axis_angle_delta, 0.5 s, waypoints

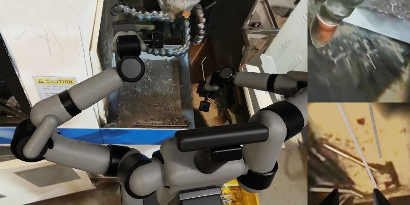R 384 -229 12, 11 -26 -96, 46 87 -18, 27. L 394 156 372, 54 1 -84, -84 1 -54, 89. Camera -136 182 965, 47 -13 -87, -14 -99 7

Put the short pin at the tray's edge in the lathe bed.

right position: -0.2 4.3 10.0; rotation: 0.23 -0.38 -0.90 22.1; gripper: 2.8
